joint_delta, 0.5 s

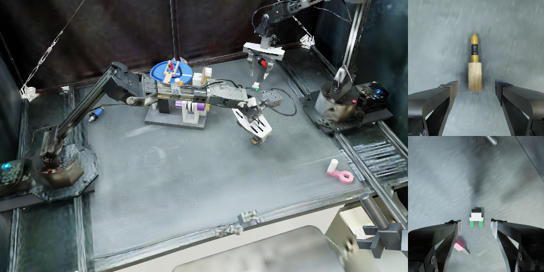R joints -63 5 33 16 58 58, 240 -276 47, -19 16 -97, -63 -77 -1, 42. L joints -7 46 -30 11 53 -29, -46 -148 36, 10 -39 -92, -96 -27 0, 44. Camera -712 228 864, 64 -19 -74, -29 -96 0

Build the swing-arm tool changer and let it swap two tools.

R500500500500500500499 L504523487501485497500
